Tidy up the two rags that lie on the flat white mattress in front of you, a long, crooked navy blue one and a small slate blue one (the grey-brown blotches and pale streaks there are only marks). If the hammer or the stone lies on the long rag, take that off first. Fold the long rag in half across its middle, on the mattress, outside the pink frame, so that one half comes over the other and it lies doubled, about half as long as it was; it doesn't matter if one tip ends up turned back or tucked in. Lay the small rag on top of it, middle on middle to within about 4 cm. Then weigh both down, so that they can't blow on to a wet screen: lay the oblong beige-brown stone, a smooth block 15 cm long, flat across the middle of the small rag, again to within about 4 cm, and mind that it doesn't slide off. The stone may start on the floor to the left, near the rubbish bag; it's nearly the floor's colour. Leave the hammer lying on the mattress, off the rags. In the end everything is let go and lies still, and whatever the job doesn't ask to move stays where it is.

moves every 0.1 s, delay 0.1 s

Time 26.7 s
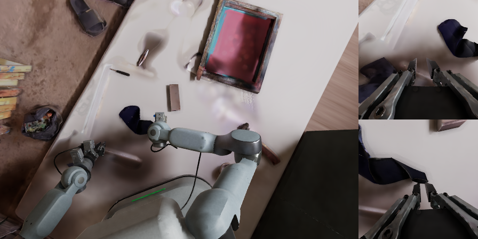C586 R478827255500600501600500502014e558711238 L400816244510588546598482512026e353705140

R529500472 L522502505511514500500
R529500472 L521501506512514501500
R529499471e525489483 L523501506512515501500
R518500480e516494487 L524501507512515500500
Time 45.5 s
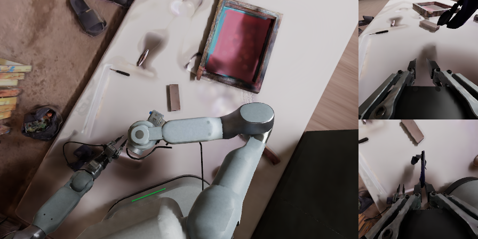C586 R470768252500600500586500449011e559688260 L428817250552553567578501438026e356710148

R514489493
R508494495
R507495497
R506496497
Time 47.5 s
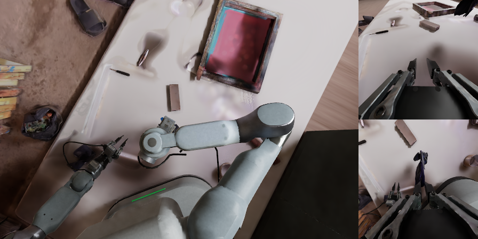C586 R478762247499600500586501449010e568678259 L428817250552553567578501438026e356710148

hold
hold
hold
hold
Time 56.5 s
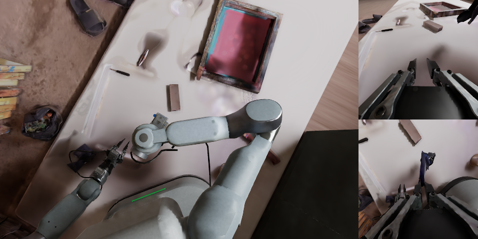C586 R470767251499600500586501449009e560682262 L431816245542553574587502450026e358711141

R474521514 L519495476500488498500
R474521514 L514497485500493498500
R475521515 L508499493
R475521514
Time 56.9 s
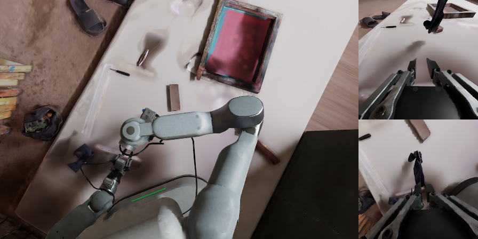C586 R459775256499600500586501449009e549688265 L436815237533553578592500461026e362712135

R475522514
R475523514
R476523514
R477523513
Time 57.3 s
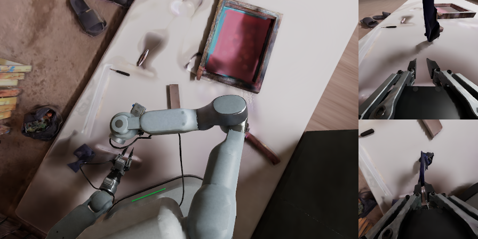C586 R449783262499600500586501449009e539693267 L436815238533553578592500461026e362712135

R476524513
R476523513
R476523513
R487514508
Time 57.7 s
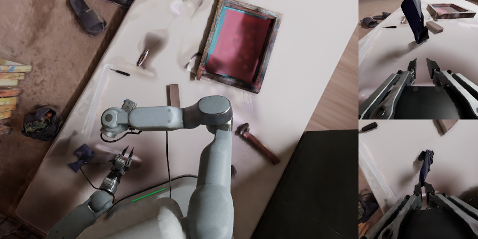C586 R439792267499600500586501450009e528697267 L436815238533553578592500461026e362712135

R489513506
R486515507e483511494
R484515507e482512493
R492509504
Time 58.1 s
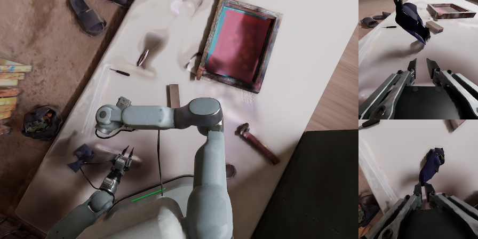C586 R433797270499600500586501450009e522700265 L436815238533553578592500462026e362712135

R495508504
R493509504
R493509503
R495507503
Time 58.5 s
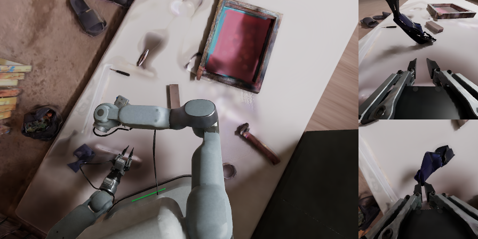C586 R430801271499600500586501449009e518702264 L436815238533553578592500462026e362712135

R495506503
R495506502
R495506502
R496506502
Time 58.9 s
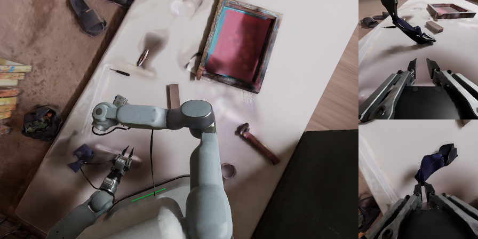C586 R428803272499600500586501449009e516703264 L436815238533553578592500462026e362712135

R497504501
R498502500
hold
hold
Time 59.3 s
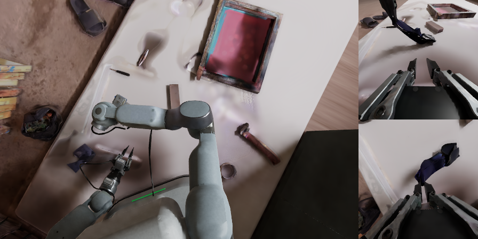C586 R428804273499600500586501449009e515703263 L436815238533553578592500462026e362712135

hold
hold
hold
hold
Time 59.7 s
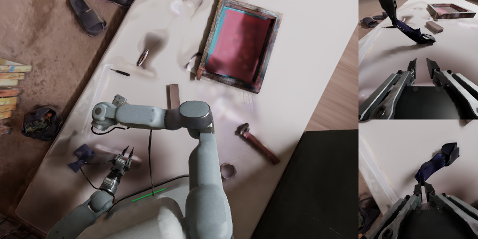C586 R428804273499600500586501449009e514703263 L436815238533553578592500462026e362712135

hold
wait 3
R504499512500503500491
R508499525500507500491
R512499534500510500491
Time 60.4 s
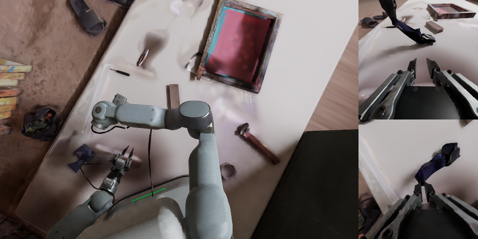C586 R428804275499600500585501447009e515703263 L436815238533553578592500462026e362712135

R514500535500511499491
R509500521500507499491e503503497
R509501519500507500491e504506495
R509502516499509500491
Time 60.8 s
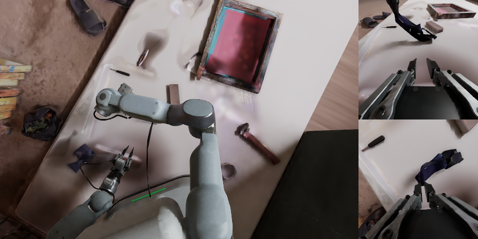C586 R432804286499600500578501437009e516703264 L436815238533553578592500462026e362712135

R511502519500510500491
R507501512500506500491
R507502509500504500491
R506502508500505500491
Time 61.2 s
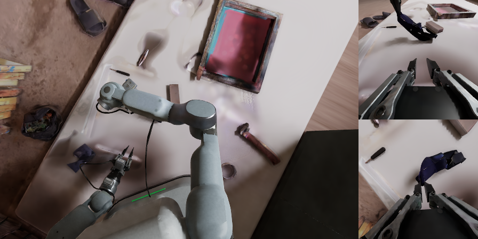C586 R435805292499600500572501430009e517704263 L436815238533553578592500462026e362712135

R507502510500505499491
R507502508500504499491
R505501507500504500491e501505495
R504500507500504500491e502506495
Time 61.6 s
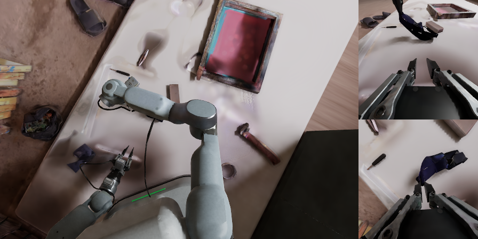C586 R437805295500600501567501426009e517704263 L436815238533553578592500462026e362712135

R504501505499504500491
R503501504499503500491
R502501502
hold
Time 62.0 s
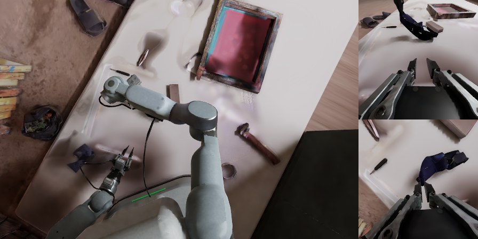C586 R438806297500600500564501423009e518705261 L436815238533553578592500462026e362712135

hold
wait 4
R508502508500503500491
R516505515500505500491
R523508521501507500491
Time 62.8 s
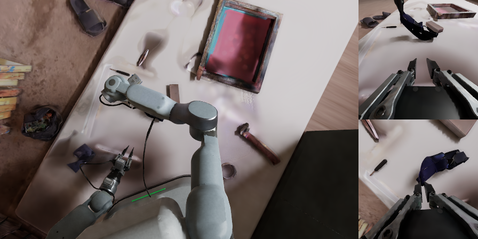C586 R439806299499600500562500422009e518705261 L436815238533553578592500462026e362712135

R523510520500507500491
R514507511500504500491
R511510507500503500491e501508493
R510514504e500510491
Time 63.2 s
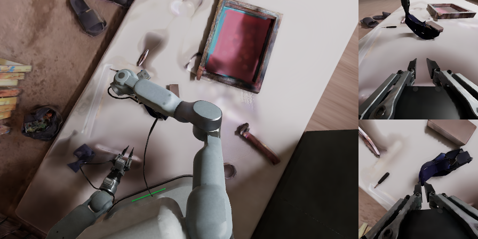C586 R446809305499600501556501417009e521706261 L436815238533553578592500462026e362712135

R511516502499503500491
R506509502
R503507500
R502507499
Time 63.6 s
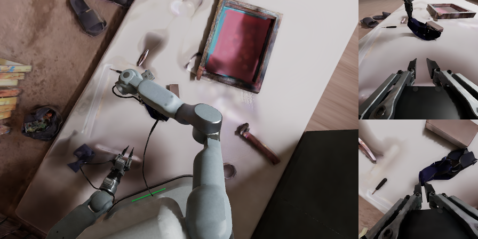C586 R450814306499600500554500416009e521708258 L436815238533553578592500462026e362712135

R504509498500501499491
R503508499
R502507500
R503507500
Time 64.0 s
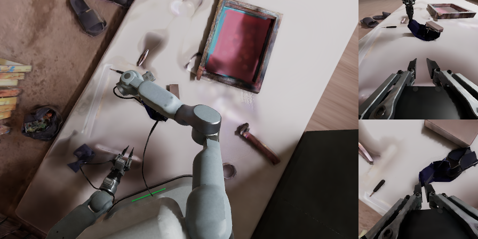C586 R450817306500600500553500415009e520709258 L436815238533553578592500462026e362712135

R504508499500501500491
R502505499e500505494
R501502500
hold
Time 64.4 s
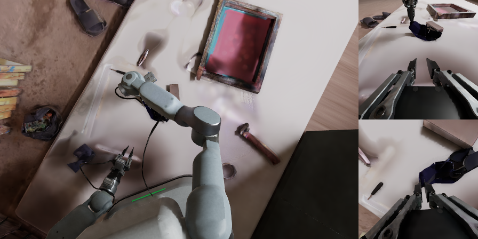C586 R451819306500600500552500415009e520711256 L436815238533553578592500462026e362712135

hold
hold
hold
L508502510500502500489
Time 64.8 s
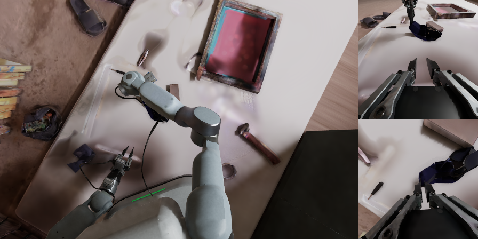C586 R451819306500600500552500415009e520711256 L436815238533553578592500462026e362712135

L517505520500504500489
L521505528500505501492
L519506528500506501500
L520506528500506500500
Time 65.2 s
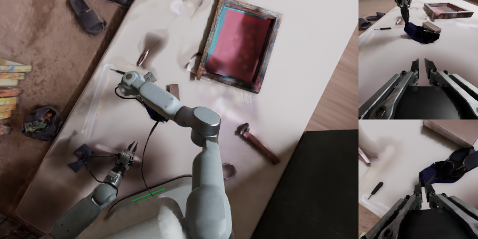C586 R451819306500600500552500415009e520711256 L443816245537553576590500456015e365716140

L518507528500506501500
L519507527500506501500
L519507527501506501500e516513521
L518507525501505501500e516512519
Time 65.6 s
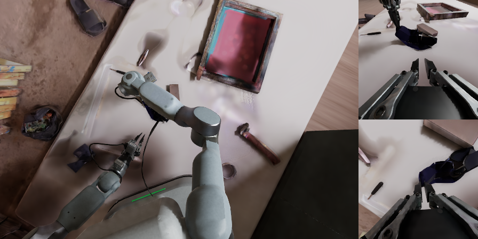C586 R451819306500600500552500415009e520711256 L452818256544553573586500449015e370721149

L513507521500504501500
L509505518500503501500
L503504511
L504504507500502500500
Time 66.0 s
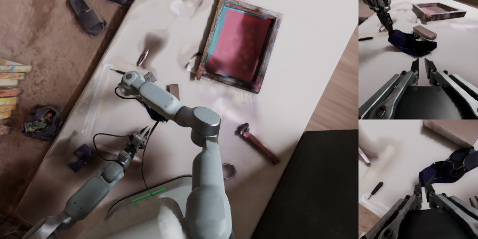C586 R451819306500600500552500415009e520711256 L458820264547553571583500445015e375725156

L505504507
L506502509500502501500
L505502508
L503502507500502500500
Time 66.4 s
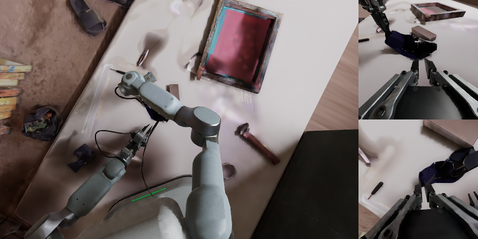C586 R451819306500600500552500415009e520711256 L461821266548553570582500443015e377726159

L503502506
L502503506500501501500
L504502505
L502501503
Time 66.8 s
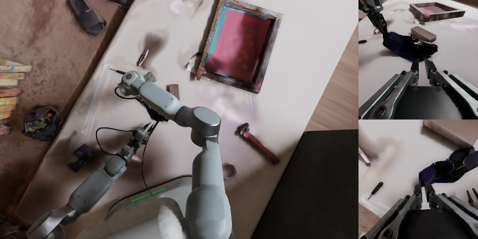C586 R451819306500600500552500415009e520711256 L462821269550553569581500441015e378726161

hold
L498502500
L498502500
hold
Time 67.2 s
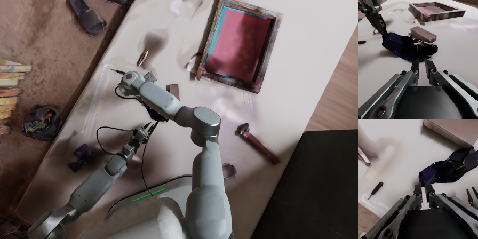C586 R451819306500600500552500415009e520711256 L463822269550553569581500441015e379727162

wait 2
L504506505
L508513510
L510516511
L507518510
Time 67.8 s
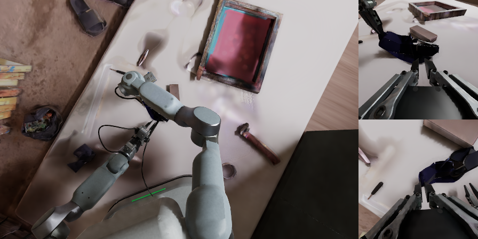C586 R451819306500600500552500415009e520711256 L465824271550553569581500441015e382728165

L504517507
L503514505
L500509502
L500504501
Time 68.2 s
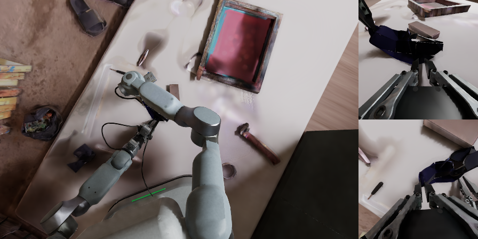C586 R451819306500600500552500415009e520711256 L467830274550553569581501441015e388729168

R495503496 L493500493
R491505492 L487499486
R492504493 L489501487
R494504494 L492501488
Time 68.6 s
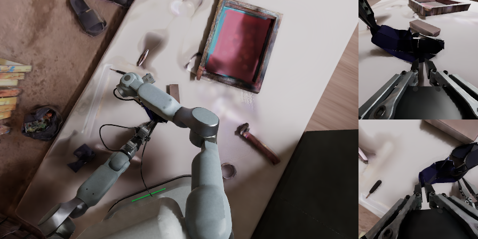C586 R449820304499600500552500415009e518712255 L464831271549553569581501441015e386729167

R494505495 L493498489
R492505493 L489501487
R495503496 L494501492
R497503497 L496500494
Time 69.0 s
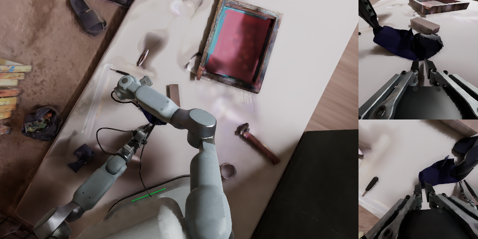C586 R447822302499600500552500415009e516712255 L460831268550553568581501441015e383728164

R497503497 L496499493
R496503496 L494501492
R496502497 L495500493
R496502497 L495500493
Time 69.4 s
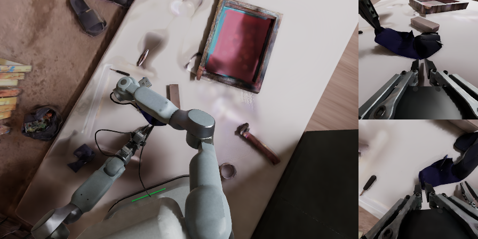C586 R445822300500600500552500415009e515713254 L458831266550553569581501441015e381727162

R496502497 L495500493
R498502498 L497500494
L499500497
hold
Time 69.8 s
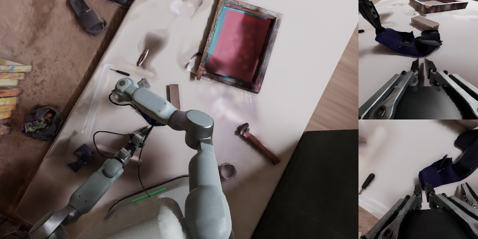C586 R444823299500600500552500415009e515713254 L457831264550553569581501441015e380727161

hold
hold
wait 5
L496488495
L492476490
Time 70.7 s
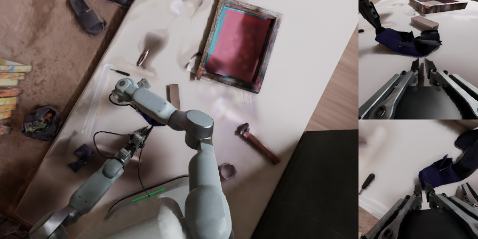C586 R444823299500600500552500415009e514713254 L457830263550553569581501441015e379726160

R492500491500496500491 L490475482500496499500
R483500482500493500491 L491478477500491499500
R476500475500491501491 L493486470499489499500
R476499475500490501491 L493489470500489499500
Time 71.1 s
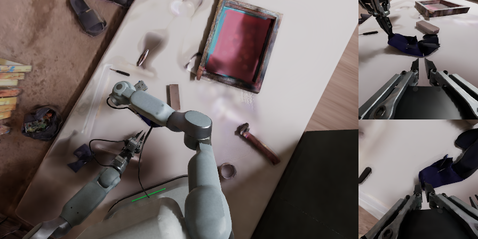C586 R440823295500600500557501418009e513714253 L451822256543554573586501449015e372723150

R479500475500490500491 L492491471500489499500
R487499484500494500491 L496495482500493499500
R495499493 L501497493
L500498502
